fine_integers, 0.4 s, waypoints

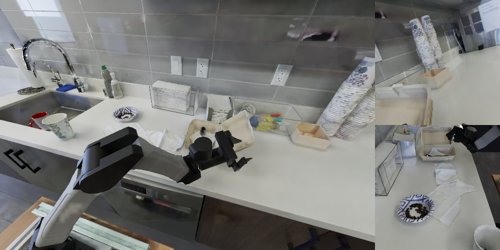R 438 -482 88, 55 -82 17, -76 -57 -32, 74. Camera 22 -369 482, 76 22 -61, 30 -95 3
43782,-48178,8774,13927,-10651,19790,7394

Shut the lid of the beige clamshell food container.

45680,-48815,8040,17676,-11199,21933,7400
